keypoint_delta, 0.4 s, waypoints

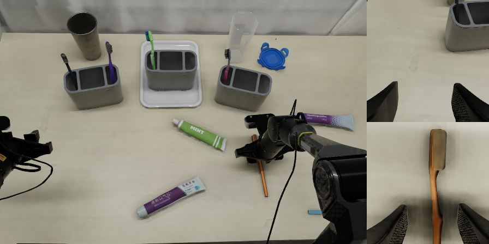R 259 864 295, -1 100 0, 99 1 12, 49. L -333 683 276, -6 69 72, 100 0 9, 50. Camera 879, 4 90 42, 100 -5 0

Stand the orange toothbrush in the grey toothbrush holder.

R500499504496499498505499500 L500501501504502499495502498
